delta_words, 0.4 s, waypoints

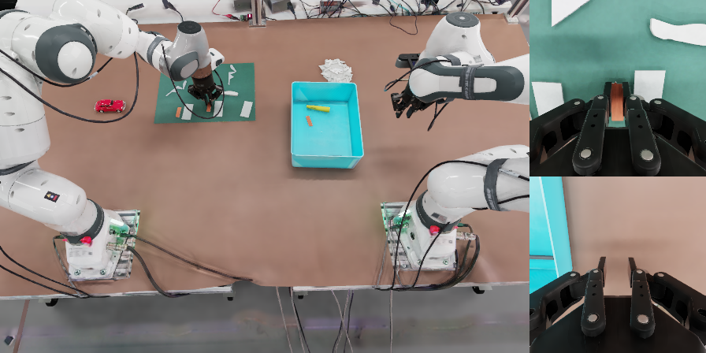R 433 843 624, 0 100 -1, 100 0 1, 29. L -240 1004 810, -1 100 0, 100 1 -1, 13. Camera 1028, -2 90 43, 100 2 0

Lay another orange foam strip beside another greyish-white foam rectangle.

R left 25 down 2 away 7 tipaway 0 open 1 L right 1 up 1 tipaway 0 open 11
